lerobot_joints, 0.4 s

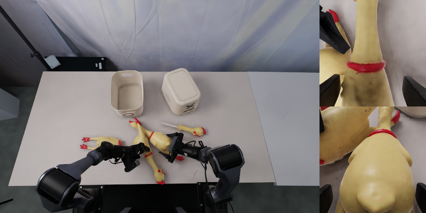R joints 17 114 -20 -52 -56 4, 249 -80 38, 35 76 -55, 90 -43 -2, 99. L joints -28 99 -31 95 -37 26, 200 43 58, 4 -68 -74, -33 68 -65, 75. Camera 76 -26 974, 39 -3 -92, -2 -100 2
{"right_j1.pos": 16.6, "right_j2.pos": 113.7, "right_j3.pos": -20.4, "right_j4.pos": -51.7, "right_j5.pos": -56.0, "right_j6.pos": 4.0, "right_grip.pos": 99, "left_j1.pos": -28.3, "left_j2.pos": 99.3, "left_j3.pos": -31.5, "left_j4.pos": 94.7, "left_j5.pos": -36.5, "left_j6.pos": 26.4, "left_grip.pos": 75}

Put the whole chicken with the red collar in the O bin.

{"right_j1.pos": 18.4, "right_j2.pos": 114.7, "right_j3.pos": -20.8, "right_j4.pos": -48.6, "right_j5.pos": -56.5, "right_j6.pos": 3.2, "right_grip.pos": 58, "left_j1.pos": -32.9, "left_j2.pos": 104.7, "left_j3.pos": -34.3, "left_j4.pos": 88.5, "left_j5.pos": -32.8, "left_j6.pos": 28.9, "left_grip.pos": 33}
